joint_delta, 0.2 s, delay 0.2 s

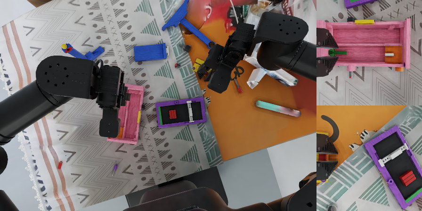R joints -60 -75 83 -111 4 -12 74, 317 -262 21, -19 17 -97, 67 74 0, 14. L joints -82 31 -92 -102 -16 -41 -87, 336 54 87, 2 1 -100, 42 91 1, 16. Camera 271 -55 808, -1 -1 -100, -31 -95 1

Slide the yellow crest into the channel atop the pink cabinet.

R484480487470478509525486 L500500500500500500500501
